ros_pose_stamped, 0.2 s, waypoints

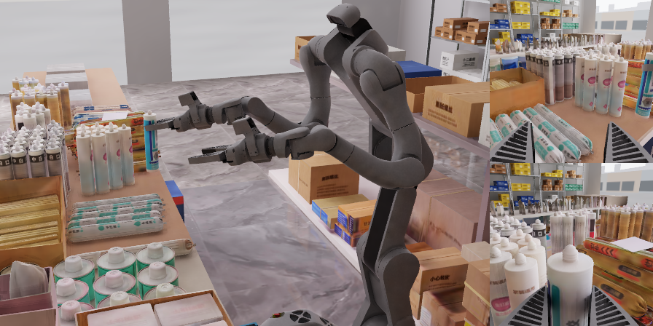R 623 -336 212, 77 -58 -26, -60 -80 0, 45. L 539 74 223, 74 -63 -25, -65 -76 0, 80. Base. Camera 912 1753 825, -28 -90 -34, -96 30 0
right_pose: {position: {x: 0.6228, y: -0.3355, z: 0.2123}, orientation: {x: 0.753, y: -0.251, z: 0.577, w: 0.193}}
right_gripper: {position: 0.0449}
left_pose: {position: {x: 0.5389, y: 0.0735, z: 0.2230}, orientation: {x: 0.743, y: -0.273, z: 0.574, w: 0.210}}
left_gripper: {position: 0.0801}
base: {forward: 0.0000, left: 0.0000, turn_left: 0.000}

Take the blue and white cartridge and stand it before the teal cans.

right_pose: {position: {x: 0.6452, y: -0.3004, z: 0.2218}, orientation: {x: 0.763, y: -0.208, z: 0.595, w: 0.143}}
right_gripper: {position: 0.0341}
left_pose: {position: {x: 0.5388, y: 0.0735, z: 0.2230}, orientation: {x: 0.744, y: -0.272, z: 0.573, w: 0.211}}
left_gripper: {position: 0.0817}
